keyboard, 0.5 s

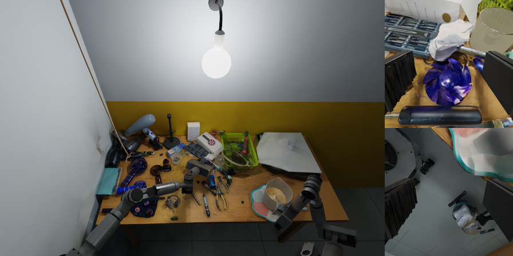R 469 1018 364, -1 100 0, 76 0 65, 72. L 107 1079 747, 36 61 71, 90 0 -44, 72. Camera 1133, 2 71 70, 100 -2 0

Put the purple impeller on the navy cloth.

R> x1 L> f11
